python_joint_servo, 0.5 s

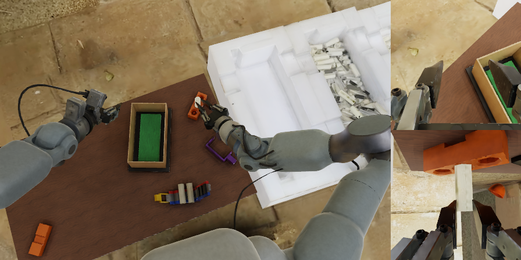R joints -2 39 -85 97 -104 -24 -34, 556 -160 243, 86 31 -42, -34 94 0, 19. L joints 134 48 -68 -97 -104 4 -4, 596 114 352, 54 -46 -71, -65 -76 1, 52. Camera 98 -5 1447, 29 -9 -95, -29 -96 0
right.servo_j([-0.038, 0.684, -1.490, 1.693, -1.820, -0.414, -0.595])
right.gripper.move(0.019)
left.servo_j([2.347, 0.834, -1.179, -1.698, -1.814, 0.069, -0.064])
left.gripper.move(0.052)

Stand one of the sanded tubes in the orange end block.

right.servo_j([-0.042, 0.682, -1.487, 1.689, -1.821, -0.412, -0.591])
right.gripper.move(0.034)
